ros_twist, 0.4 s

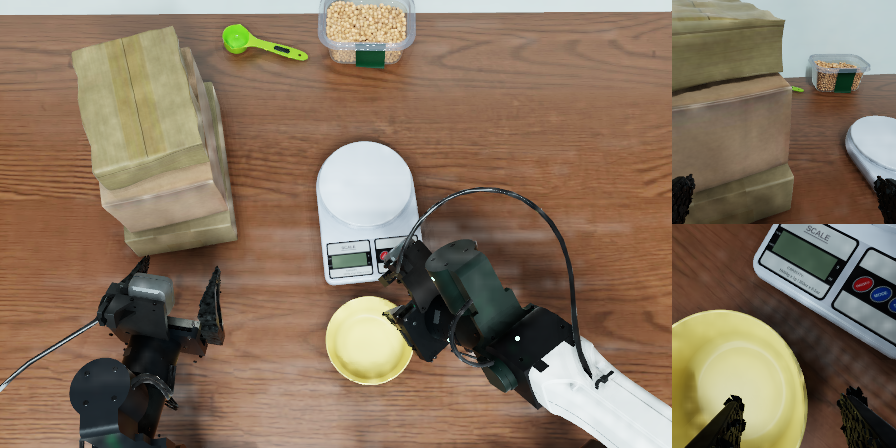R 229 -40 93, 34 48 -81, 68 -72 -14, 39. L 249 232 190, 97 -17 -15, -17 -99 2, 81. Camera 39 34 921, 35 2 -94, 0 -100 -2

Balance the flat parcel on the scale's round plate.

right_twist: {linear: {x: 0.121, y: 0.090, z: 0.128}, angular: {x: -0.08, y: -0.44, z: 0.51}}
right_gripper: {position: 0.040}
left_twist: {linear: {x: 0.091, y: 0.136, z: 0.121}, angular: {x: 0.22, y: 0.20, z: -0.26}}
left_gripper: {position: 0.057}
